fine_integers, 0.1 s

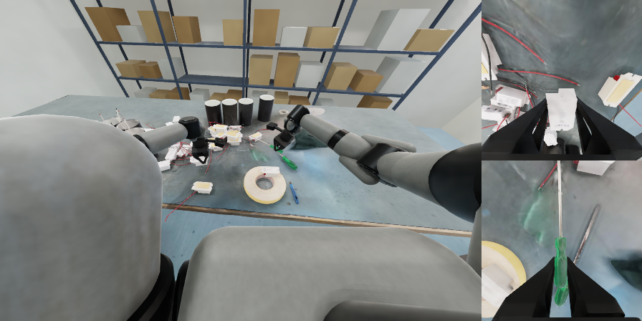R 615 -135 69, 21 21 -96, 71 -70 0, 19. L 530 243 72, -1 0 -100, -98 -18 1, 42. Base. Camera 64 61 547, 69 0 -72, 0 -100 1
61477,-13504,6925,-27643,-11520,-4165,1864,52966,24297,7214,24005,-20078,-132,4159,0,0,0

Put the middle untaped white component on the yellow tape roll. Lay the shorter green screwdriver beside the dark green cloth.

61357,-14224,7408,-27668,-11538,-4181,0,52776,23430,8188,24055,-20149,-100,0,0,-3,-20
